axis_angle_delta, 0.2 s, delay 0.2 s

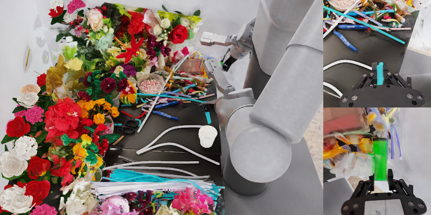R 97 -297 61, 23 -50 -83, -32 -85 42, 22. L 177 -15 125, 27 -69 -67, -92 -38 3, 9. Camera 284 760 903, 3 -70 -72, -100 -5 1

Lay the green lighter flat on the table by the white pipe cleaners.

right position: -0.1 -0.1 0.0; rotation: 0.22 0.92 -0.31 0.4; gripper: 0.9
left position: -0.5 3.4 -0.4; rotation: -0.87 -0.49 0.01 14.9; gripper: 0.3
